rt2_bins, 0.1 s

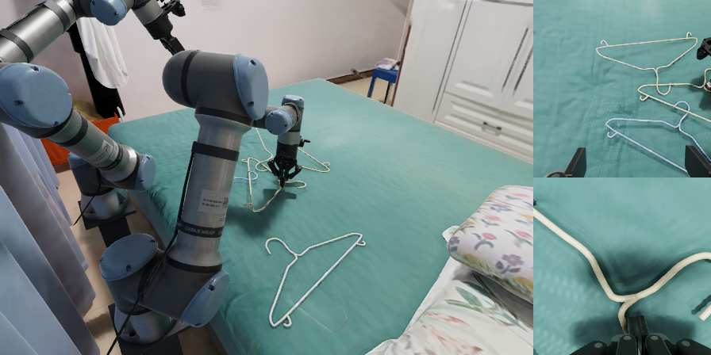R 578 1 29, -16 -7 -98, 61 -79 -4, 5. L 373 308 432, 47 1 -88, -1 -100 -1, 88. Camera -20 -804 745, 45 69 -57, 84 -55 0

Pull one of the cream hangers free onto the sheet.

0 132 128 130 128 120 139 255 128 128 128 128 128 128 0
